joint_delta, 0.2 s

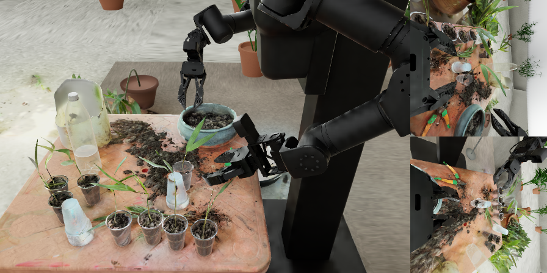R joints 17 -45 22 -135 9 38 52, 247 -84 218, 9 64 -77, 99 -14 0, 27. L joints 63 31 -5 -115 9 -13 -1, 177 201 168, 77 -36 -53, -42 -91 0, 80. Camera 160 999 826, 2 -83 -56, -100 -3 0

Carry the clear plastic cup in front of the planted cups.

R502498496501499497501499 L500500500500500500500499
